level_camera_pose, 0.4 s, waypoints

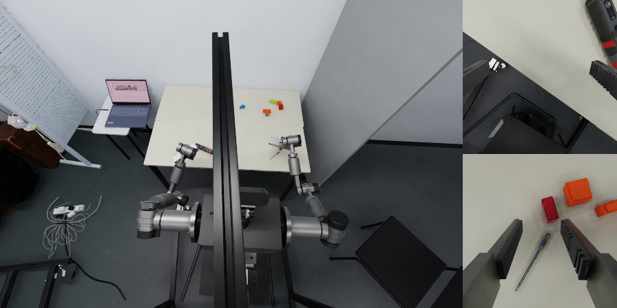R 344 1255 760, 16 88 44, 94 1 -34, 35. L -285 1235 658, -5 95 31, 82 -14 55, 92. Camera 1338, 0 87 48, 100 0 0
R586814440516588544594501466035 L429809415495595531582486555092

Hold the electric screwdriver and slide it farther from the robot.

R587815440515588544594501466036 L449816430486591539551473581092
